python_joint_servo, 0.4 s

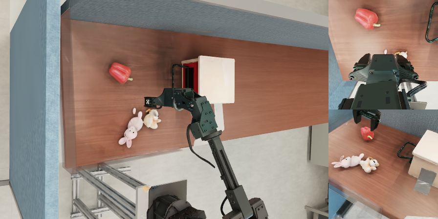R joints 13 14 5 5 68 12, 342 96 129, 1 7 -100, 0 -100 -7, 53. Camera 356 493 762, -5 -55 -83, 1 -83 55
arm.servo_j([0.234, 0.237, 0.083, 0.089, 1.182, 0.203])
arm.gripper.move(0.053)

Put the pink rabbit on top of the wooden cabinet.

arm.servo_j([0.276, 0.184, 0.267, 0.079, 1.059, 0.378])
